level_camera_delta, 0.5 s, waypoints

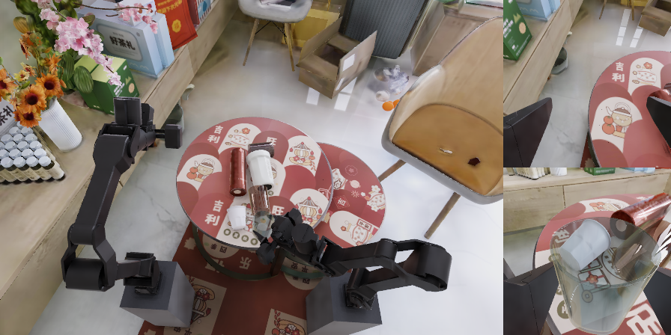R 58 860 371, -71 36 60, 65 0 76, 61. L -259 651 571, 6 63 77, 100 -1 -7, 86. Camera 938, 2 82 57, 100 -3 0

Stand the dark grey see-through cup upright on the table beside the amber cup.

R500508500501501502459 L500500500500500500500
